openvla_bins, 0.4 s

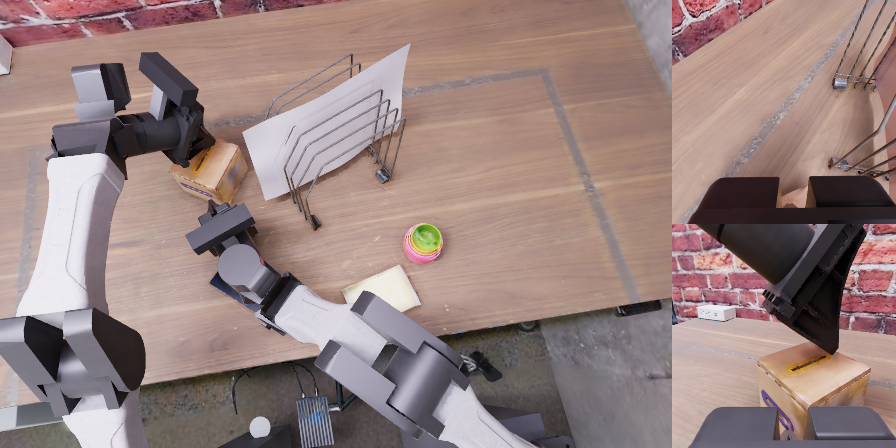R -212 -31 777, -53 -79 33, 85 -50 17, 0. L -216 -138 761, 57 -31 76, 71 65 -27, 0. Camera 773, -2 -33 -94

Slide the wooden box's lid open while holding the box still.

130 123 130 128 129 128 0 126 135 139 128 127 128 0
